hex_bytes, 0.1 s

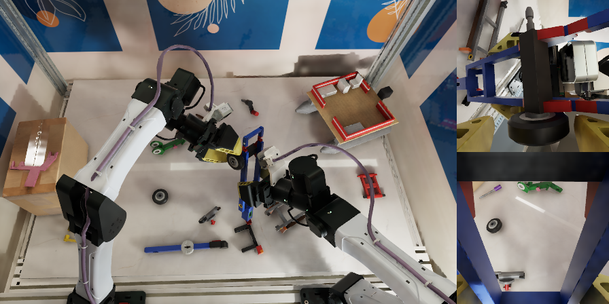R 57 722 315, -71 49 50, 68 31 66, 64. L 8 638 341, 82 48 -33, 45 -88 -15, 58. Camera 905, 0 88 48, 100 0 0

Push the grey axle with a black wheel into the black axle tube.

7F87FD802800800800C148087FD7D88008008005D8
